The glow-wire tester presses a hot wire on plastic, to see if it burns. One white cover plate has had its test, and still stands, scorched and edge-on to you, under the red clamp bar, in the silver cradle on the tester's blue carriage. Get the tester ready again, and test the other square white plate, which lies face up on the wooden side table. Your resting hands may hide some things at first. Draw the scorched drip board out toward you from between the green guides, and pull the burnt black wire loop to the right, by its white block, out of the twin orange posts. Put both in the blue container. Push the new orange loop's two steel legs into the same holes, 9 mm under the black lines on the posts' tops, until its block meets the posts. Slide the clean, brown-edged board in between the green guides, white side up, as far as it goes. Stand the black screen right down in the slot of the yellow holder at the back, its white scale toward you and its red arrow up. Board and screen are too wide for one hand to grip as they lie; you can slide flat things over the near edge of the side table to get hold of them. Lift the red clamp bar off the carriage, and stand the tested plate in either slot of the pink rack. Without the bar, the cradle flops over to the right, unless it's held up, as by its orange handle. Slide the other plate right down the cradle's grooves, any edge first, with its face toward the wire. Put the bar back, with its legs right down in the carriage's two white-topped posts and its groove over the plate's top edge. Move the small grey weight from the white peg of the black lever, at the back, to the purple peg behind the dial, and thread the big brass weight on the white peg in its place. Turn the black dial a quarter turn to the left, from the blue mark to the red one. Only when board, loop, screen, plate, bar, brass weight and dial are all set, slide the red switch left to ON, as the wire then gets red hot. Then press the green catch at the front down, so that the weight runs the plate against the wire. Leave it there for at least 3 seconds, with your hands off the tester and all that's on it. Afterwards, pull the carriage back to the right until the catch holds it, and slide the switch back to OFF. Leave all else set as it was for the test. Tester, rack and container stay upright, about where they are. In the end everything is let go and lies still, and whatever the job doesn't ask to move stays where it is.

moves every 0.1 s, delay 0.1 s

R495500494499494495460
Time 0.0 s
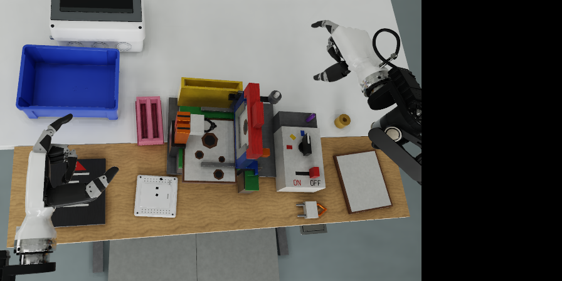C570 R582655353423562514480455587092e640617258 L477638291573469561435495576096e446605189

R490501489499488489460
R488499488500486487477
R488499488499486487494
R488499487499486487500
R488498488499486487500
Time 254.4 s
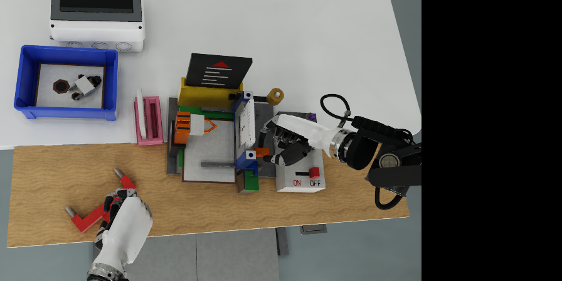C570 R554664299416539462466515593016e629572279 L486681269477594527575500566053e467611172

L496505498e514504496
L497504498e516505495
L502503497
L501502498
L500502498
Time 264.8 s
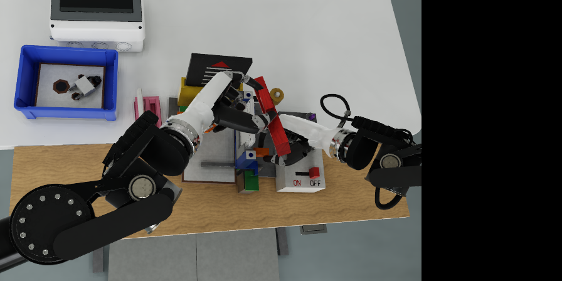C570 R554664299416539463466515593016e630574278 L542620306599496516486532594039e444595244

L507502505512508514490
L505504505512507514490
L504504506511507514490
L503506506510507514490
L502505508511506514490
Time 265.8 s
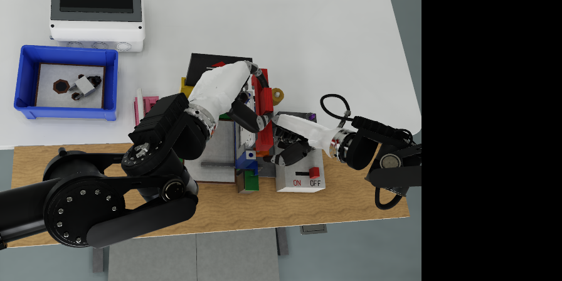C570 R554664299416539463466515593016e630574278 L545628309595531502498501600039e448589253

L500502503
L500504502501500501490
L500505501
L501503501
hold
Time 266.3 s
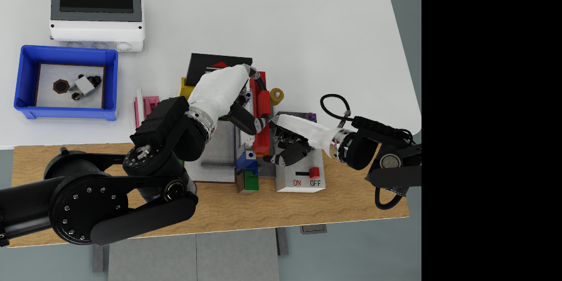C570 R554664299416539463466515593016e630574278 L545630309595532502498500600039e448589254

hold
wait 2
L500504499501500501490
L500508498501501502490
L501509498
L501507499500500501490
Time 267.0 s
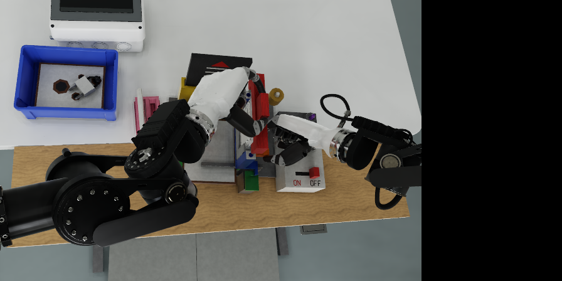C570 R554664299416539463466515593016e630574278 L545632309594533502499499600039e449589254

L501504499
L500504500
L500505500
L500504500
L500504500
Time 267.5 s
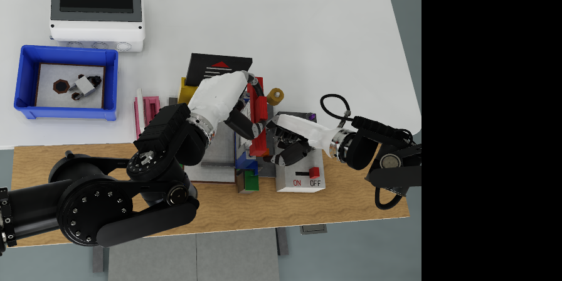C570 R554664299416539463466515593016e630574278 L545635309594534502499499600039e449590254

L500505500
L500504500
hold
hold
hold
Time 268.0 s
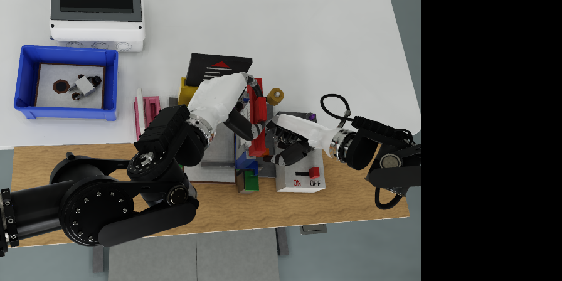C570 R554664299416539463466515593016e630574278 L545636309594534502499499600039e450591254

hold
L500504499
L500507499
L500508500
L500507500
L500504500
L500504500
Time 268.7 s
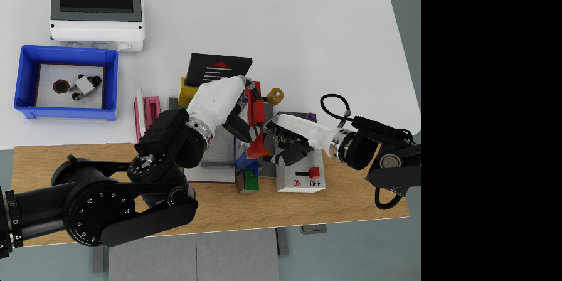C570 R554664299416539463466515593016e630574278 L545639309594534502499499600039e450593254

L500505500
L500505500e501509495
L500505500e500510495
L500504499
hold
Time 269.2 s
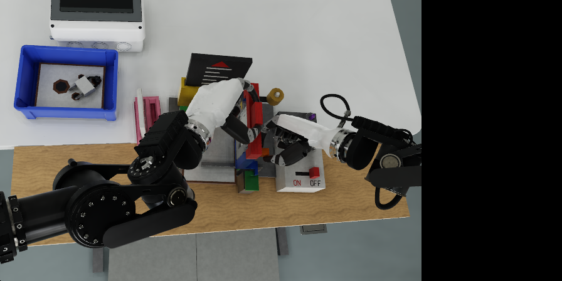C570 R554664299416539463466515593016e630574278 L545641309594534502499499600039e451595252

hold
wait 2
R500499501500500500540 L500500500500500500523
R500499500500500500540 L500500500500500500523
R500499499500499500534 L500500500500500500519
R499500497499499500514 L500500500500500500505
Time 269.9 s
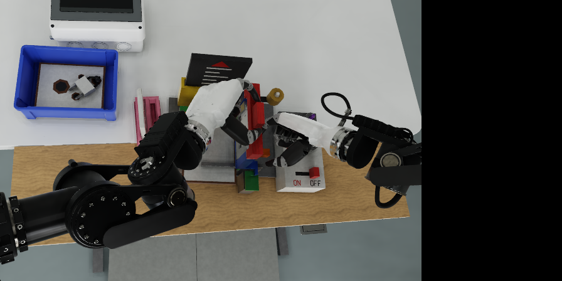C570 R555664299416539463466514593044e630573278 L545641309594534502499499600050e451596252

R499500498499500500507
hold
hold
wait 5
R510496504 L492491500
R519492508 L483483500
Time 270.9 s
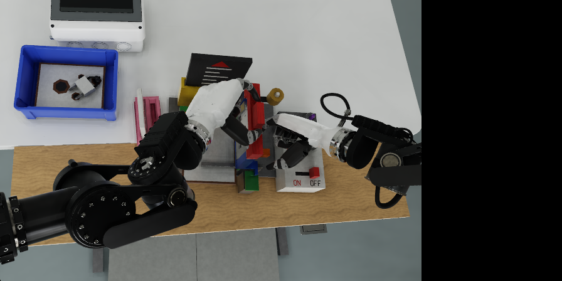C570 R554664299416539463466515593054e630573278 L545641309594534502499499600053e451596252

R523495509506496500500 L472486500501500501500
R521499506510491500500 L467493499501500503500
R519502502510491499500 L463500497500499504500
R516502501509492499500 L462503495500499504500
R513502500508492500500e514504494 L462505495500498504500
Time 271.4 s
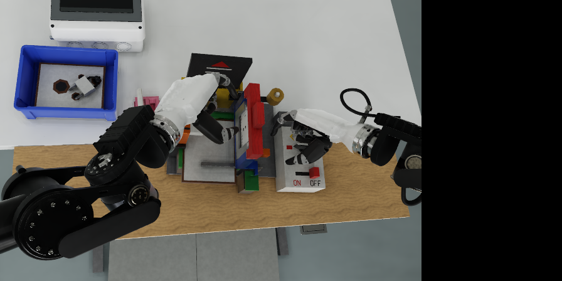C570 R564662301421544458454504589054e637570275 L531636307593537500500498600053e441587245

R514502500509493500500e515505494 L462505495500498504500
R514504498508494499500 L461505493499499504500
R514504498507493499500 L460506493499499504500
R510502499505495499500 L473504496
R512502499505496499500 L472505496500499503500
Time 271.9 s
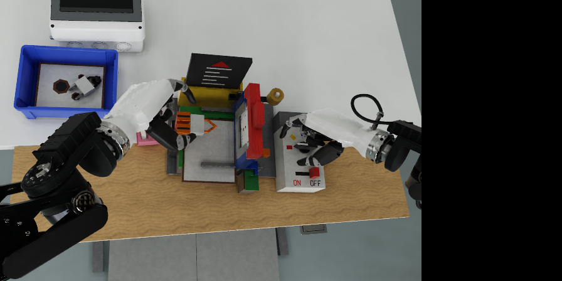C570 R569662301427551454442491581054e642571273 L514638304591542501500498600053e434579234

R513501498507493499500e515505491 L467504493500500503500
R515502498508493498500e518506489 L460506493499498505500
R512503499505497499500 L472504496499498504500
R512502497505496499500 L472503496499499503500
R515501495507493498500 L467503494500499503500
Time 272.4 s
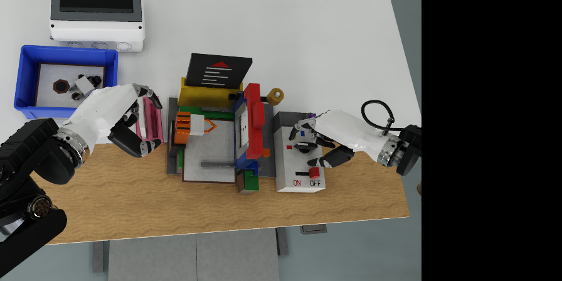C570 R574663300434558453434483573054e647572270 L501639301589547501500498600053e431572227

R517501495507493498500e517503488 L460505493500498505500
R511500498505496499500e516506488 L473504494499499503500
R514503497505497499500 L472503495499499503500
R516503494507494498500 L467502493500499504500
R518503493507493497500 L460503492500498505500
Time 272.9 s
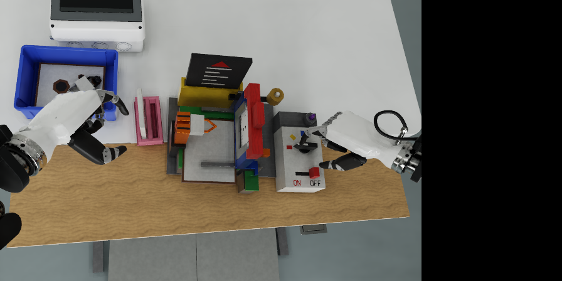C570 R580663298441566454425476562054e653573265 L486641298586551501500498600053e430567222

R512502495504496498500e513505488 L473503494499499503500
R516503494507494497500e517506484 L487502498
R524506490511491495500 L497500500
R525509489510490494500
R521509490509492495500
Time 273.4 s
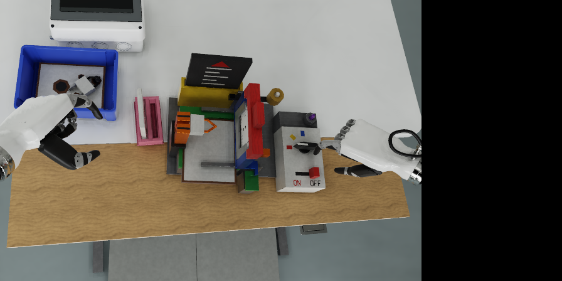C570 R588663295451575457417473548054e659574260 L478641296584554501499499600053e430564219

R517508493507494496500e513508484
R514508493504495496500e513509483
R513508494503497497500
R510507495503497497500
R508506496502497498500
